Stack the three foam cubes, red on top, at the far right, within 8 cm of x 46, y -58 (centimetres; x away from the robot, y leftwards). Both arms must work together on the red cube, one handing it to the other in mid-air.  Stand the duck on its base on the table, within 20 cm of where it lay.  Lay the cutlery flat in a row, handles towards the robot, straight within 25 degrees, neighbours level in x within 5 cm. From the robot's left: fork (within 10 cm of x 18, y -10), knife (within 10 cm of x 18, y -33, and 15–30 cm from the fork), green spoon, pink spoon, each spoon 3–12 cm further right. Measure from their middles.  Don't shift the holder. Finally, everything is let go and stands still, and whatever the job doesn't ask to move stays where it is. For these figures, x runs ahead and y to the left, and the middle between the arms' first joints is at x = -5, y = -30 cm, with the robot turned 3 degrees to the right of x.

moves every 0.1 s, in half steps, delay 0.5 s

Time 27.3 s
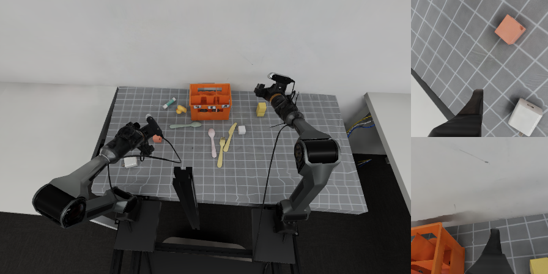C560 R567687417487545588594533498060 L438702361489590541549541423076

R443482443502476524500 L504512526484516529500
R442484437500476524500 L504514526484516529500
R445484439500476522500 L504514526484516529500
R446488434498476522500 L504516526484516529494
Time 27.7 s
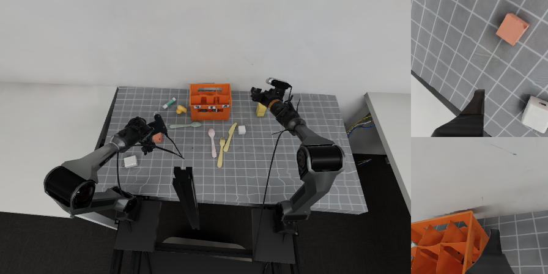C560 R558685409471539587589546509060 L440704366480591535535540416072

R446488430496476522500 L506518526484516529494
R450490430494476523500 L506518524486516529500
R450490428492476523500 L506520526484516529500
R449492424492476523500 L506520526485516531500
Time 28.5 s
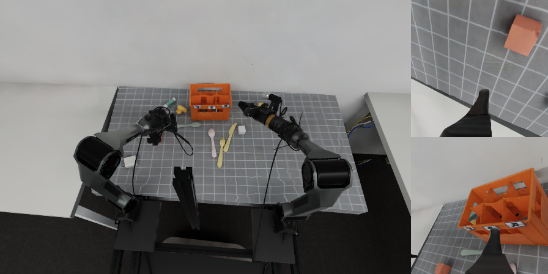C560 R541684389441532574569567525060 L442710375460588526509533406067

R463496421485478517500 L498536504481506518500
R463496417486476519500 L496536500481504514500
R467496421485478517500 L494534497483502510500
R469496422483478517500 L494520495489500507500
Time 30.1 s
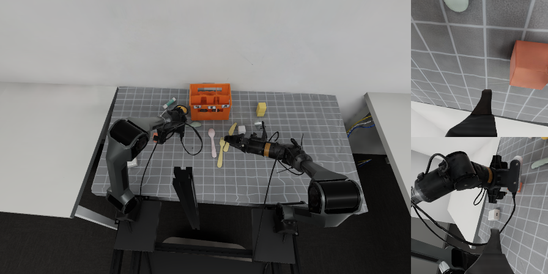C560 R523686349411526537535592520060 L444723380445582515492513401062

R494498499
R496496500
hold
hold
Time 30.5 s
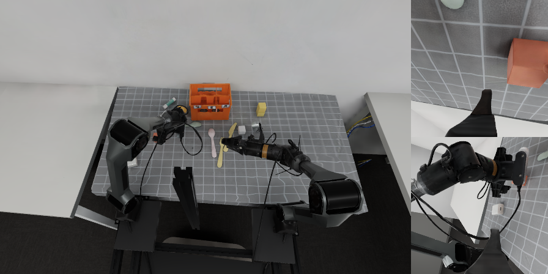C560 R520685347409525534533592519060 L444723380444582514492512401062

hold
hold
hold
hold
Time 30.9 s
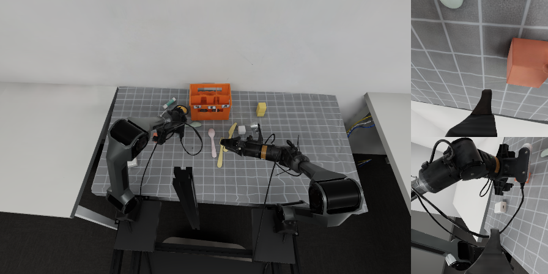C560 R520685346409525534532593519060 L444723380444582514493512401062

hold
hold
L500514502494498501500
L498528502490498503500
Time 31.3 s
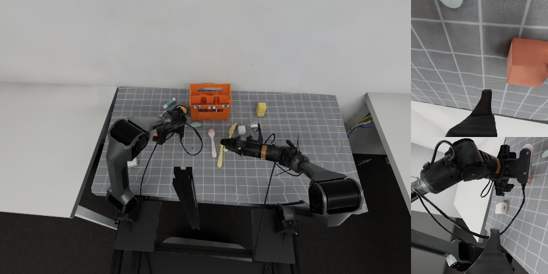C560 R519685347409523534531593519060 L444723380444582514493512401062

L498534500486498503500
L498522498490498501500
L500516498492498501500
L500514500494500501500
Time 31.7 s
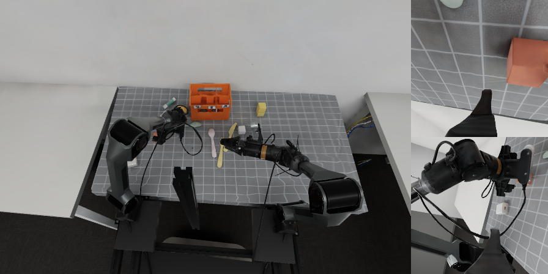C560 R519685347409523534531593519060 L444723380444582513493511401062

L500518500494500503500
L500518500492500503500
L500514500
L500512500494498501500
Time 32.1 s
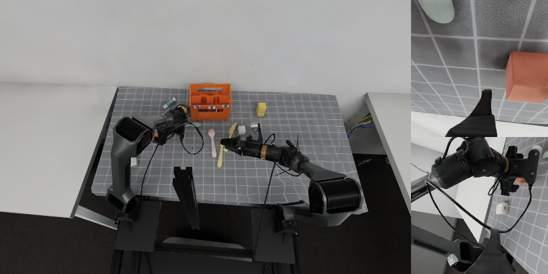C560 R519685347409523534531593519060 L444728380443582507494505400062

L500514500494498501500
L500510500496498500460
L498506498498500500460
L498500498500500500460
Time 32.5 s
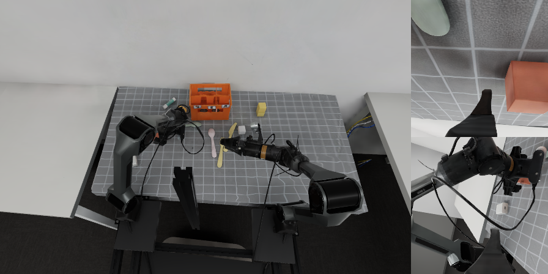C560 R519685347409523534531593519060 L444731380442581504494501400062

L500500498500500500469
L500500498500500500470
L500500498500500500470
hold
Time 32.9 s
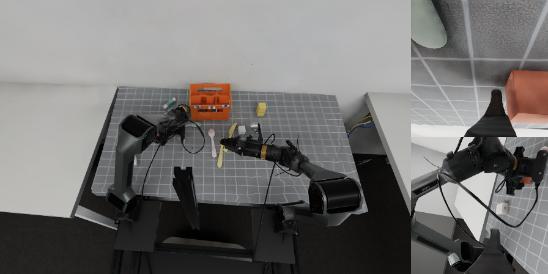C560 R519685347409523534531593519060 L444733380442581502495499400031

hold
hold
hold
L500472500512500497490
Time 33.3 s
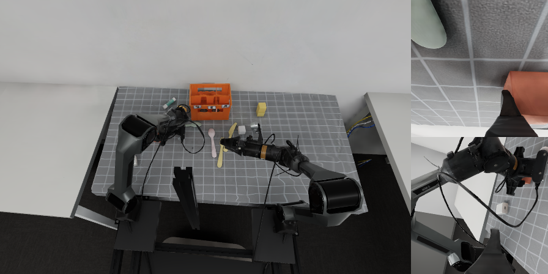C560 R519685347409523534531593519060 L444733380442581502495499400030

L502446500524500496490
L507442507533502489490
L516450519539508485490
L528476528538514475490
L537494535537516469490
L547502532535518465490
L555502529535520461490
L560500521531520459490
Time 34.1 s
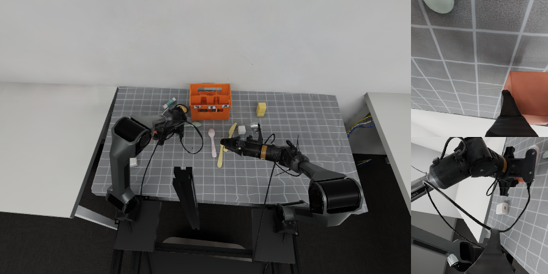C560 R519685347409523534531593519060 L443725380445583512496512401030

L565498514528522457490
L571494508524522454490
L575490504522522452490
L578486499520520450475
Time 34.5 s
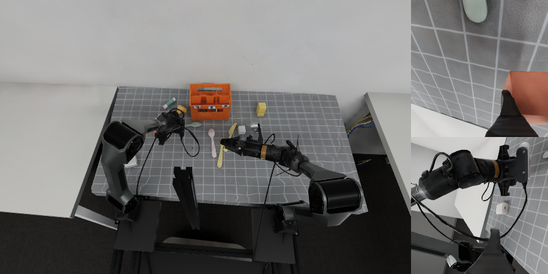C560 R519685347409523534531593519060 L448725384461587531493530405030

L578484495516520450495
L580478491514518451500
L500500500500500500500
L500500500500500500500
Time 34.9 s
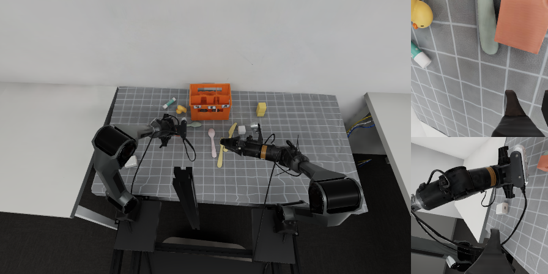C560 R519685347409523534531593519060 L457726385484588545492544411005

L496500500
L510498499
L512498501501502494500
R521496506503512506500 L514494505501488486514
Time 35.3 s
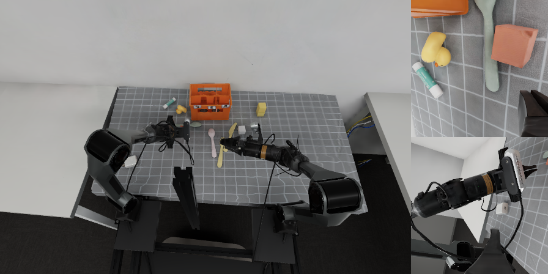C560 R519685347409523534531593519060 L467724384506586551496551414000

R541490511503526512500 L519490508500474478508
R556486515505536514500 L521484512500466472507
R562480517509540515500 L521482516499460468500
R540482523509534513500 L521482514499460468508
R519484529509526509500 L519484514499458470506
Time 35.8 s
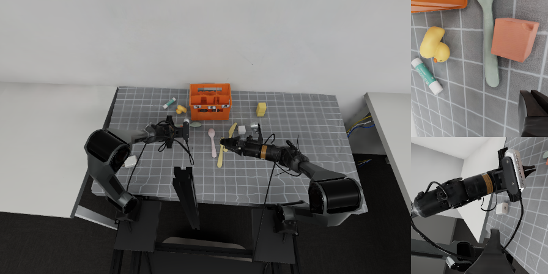C560 R520685347409523535531593519060 L464725384502587550496550414004

R506486524508516505500 L519484514499458470509
R503494514506510501500 L521484512497458470507
R503500506 L523484512497458468510
R502504504 L523484510497458468507
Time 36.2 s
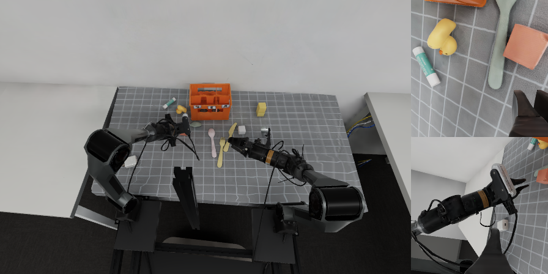C560 R528685349416516552526596513060 L467723386504586550521548415014

R502504504 L523484510497458468509
R502504502 L523484510497460470506
R502504502 L525484510497460470509
R504504502 L525484510497460468507
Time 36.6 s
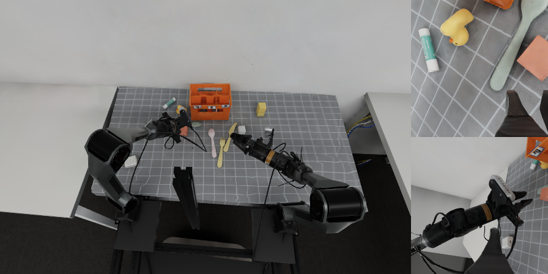C560 R528682352419510558524596516060 L468721387505586551548543423026

R504504502 L525484510497460468509
R502504502 L527484510497460468507
R502504502 L527484508495460468509
R502504502 L527484508495460468507
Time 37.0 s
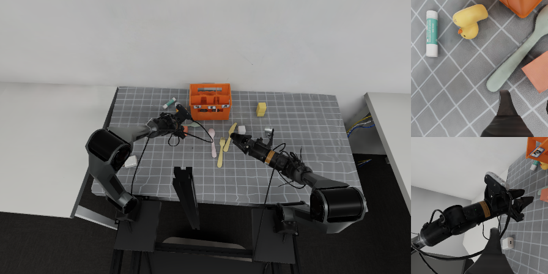C560 R528682352420510559524596516060 L470719389505586550570533436037

R504504504 L527482508495460468509
R502504502 L527482508495460468507
R502504502 L527498506496466472507
R502504502 L525514506498474478500
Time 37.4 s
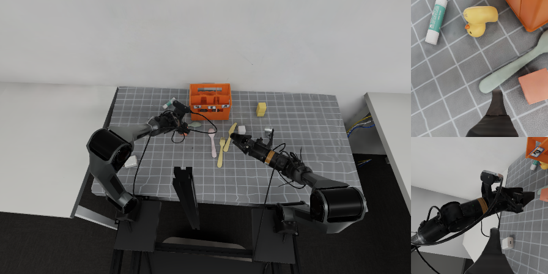C560 R528682352420510559524596516060 L473717390507586550587519454049

R504504502 L520514504499484486500
R504504504 L519514506501494490500
R502502502 L517512507503500494500
L517512507506504496500
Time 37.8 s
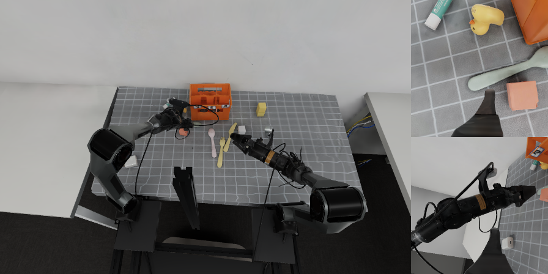C560 R528682352420510559524596516060 L475715391509587549597504475060

L514514505506504496500
L514516503504504496500
L516516503504504496500
L516512503502506496500
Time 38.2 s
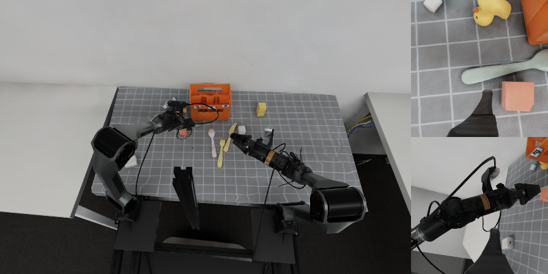C560 R528683352420511559524596516060 L476718391509587548599499484061

L516506501502506496500
L514502501504506498500
L512500501
L514500501
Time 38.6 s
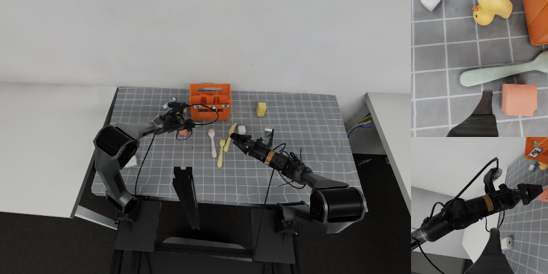C560 R528683352420511559525596515060 L476721391509587549599499485061

L514500501
L514500501
L514500501
L514500501
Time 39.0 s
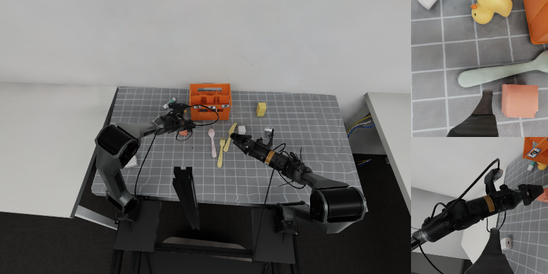C560 R528683352420512559525596515060 L476722391509587549599499484061

L514500501
L512500499
L508500499
hold
hold
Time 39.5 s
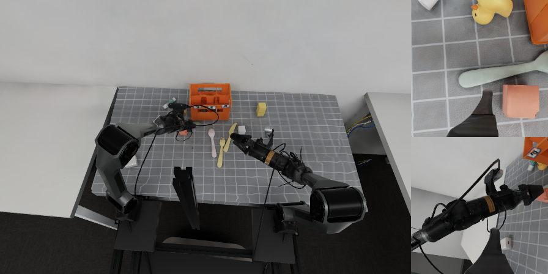C560 R528683352420512559525596515060 L476722392509586550599499484061

hold
L502518500
L502532500
L504538500
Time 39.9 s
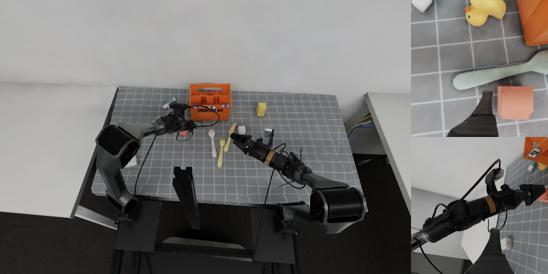C560 R528683352420511559525596515060 L478722391511586550598498482061

L502528500
L502522500500502498500
L502518500
L500518500
L498518502
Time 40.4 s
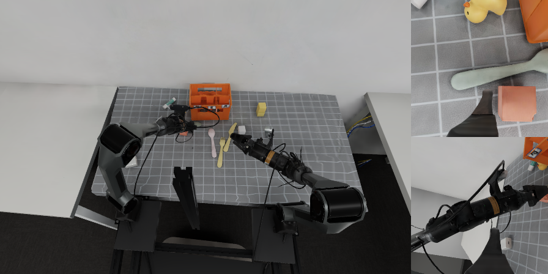C560 R528683352420511559525596515060 L478726391511586550598498482061

L498514502
L496514502
L496514502
L496510500500500500460
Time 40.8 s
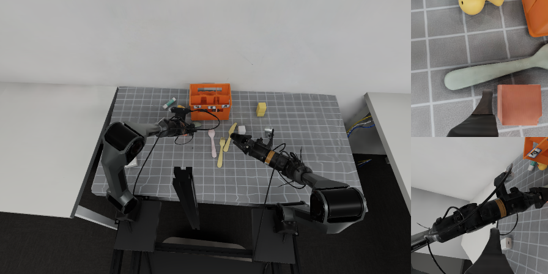C560 R528683352420511559525596515060 L479730391512586550598497481061

L496506500500500500460
L496502500500500502460
L494500503500498502470
L494500503500498502471
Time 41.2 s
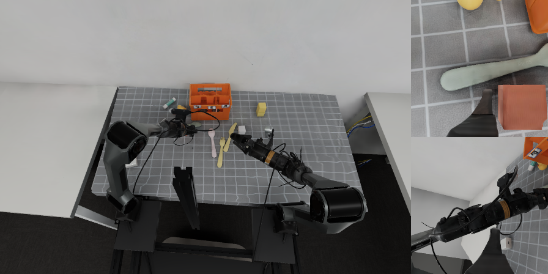C560 R528683352420511559525596515060 L479732391512586550598497481061

L494500503500498502471
L494500503
L494500503
L494500503
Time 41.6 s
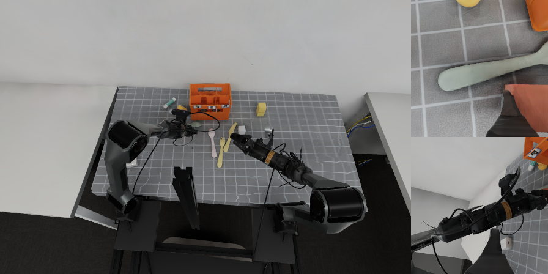C560 R528683352420511559525596515060 L479733391513586550598497480029

L494500503
L494500503
L494498503
L494498503
L494500503
L494498503
L494498503
L494500503
L494500503
L496498502
L494472503
L494444503
L494436495496492496490
L491438489491484493490
L490460473483474487490
L487478461477468484490
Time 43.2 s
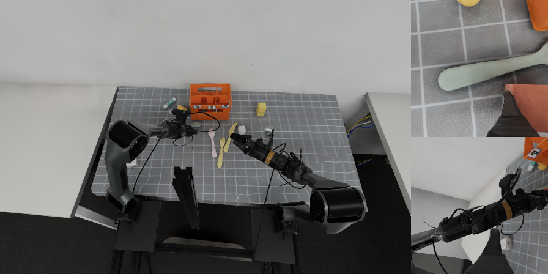C560 R528683352420511559525596515060 L479733391513586549598497480029

L492486453474464482490
L496490448472464480490
L499492444468464479490
L505496439466466479490
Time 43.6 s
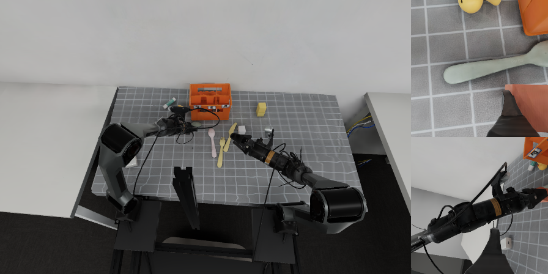C560 R528683352420511559525596515060 L479725388513588546599493486029

L509496437464468477490
L511496439464470477490
L515496440464470477490
L517494442464470477490
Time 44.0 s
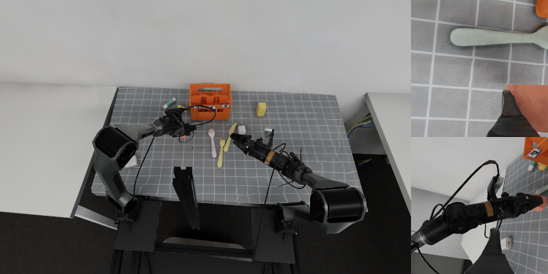C560 R528683352420511559525596515060 L479724381514592536598482508029

L519492446464472475490
L524490450464472473490
L528486453464474473490
L532482455463474471490
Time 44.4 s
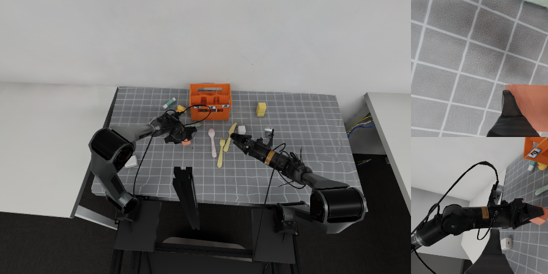C560 R528683352420511559525596515060 L482724371521596521592473530029

L535476459463476471490
L537472461463476469490
L541466464465478467490
L546462470467478465490
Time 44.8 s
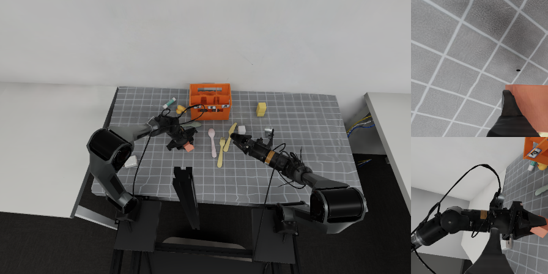C560 R528683352420511559525596515060 L486723364532595507581469550029

L546456476467478465490
L548450480469478463490
L547444486469478461490
L547440490470478460490
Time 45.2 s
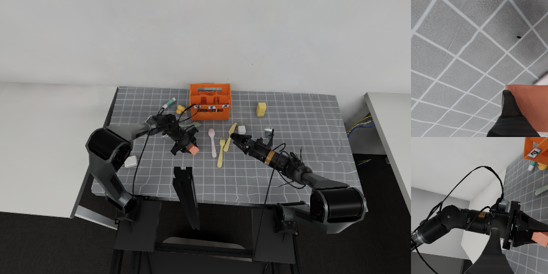C560 R528683352420511559525596515060 L492720359546589496567468567029

L546436496472480458490
L544432502474480456490
L543426508476480456490
L539422515476478454490
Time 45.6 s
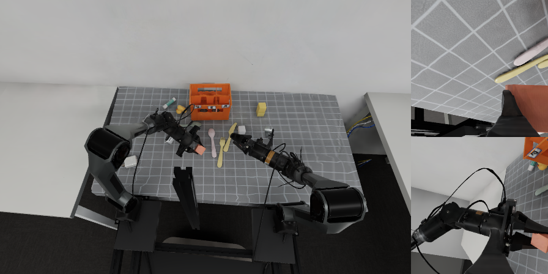C560 R528683352420511559525596515060 L499714356562578490551469580029

R485502511 L534424519478480456490
R474504520 L526428520482482459490
R470506527 L522438518487486465490
R476510528 L515448515489490471490
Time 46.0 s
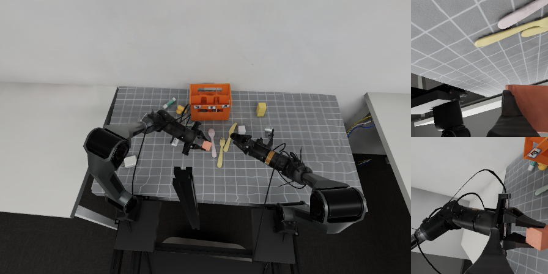C560 R528683352420511559525596515060 L507705357578561490533472590029

R482510524 L509454513492492475490
R486510519 L507460511494494478490
R489510517 L505466510496494482490
R491510515 L505470508497496484490
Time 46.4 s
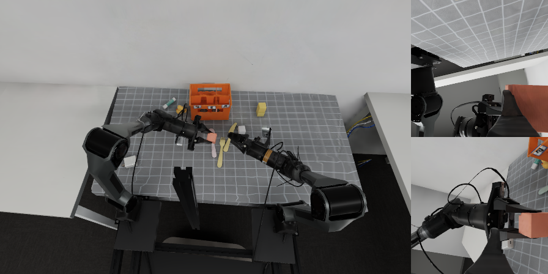C560 R524682353419511558524596516060 L511695361590544495517476596029

R491510515 L503470508497496484490
R491508515 L503468508496496482490
R491508513 L503468508496496482490
R495510510 L503474506499498486490
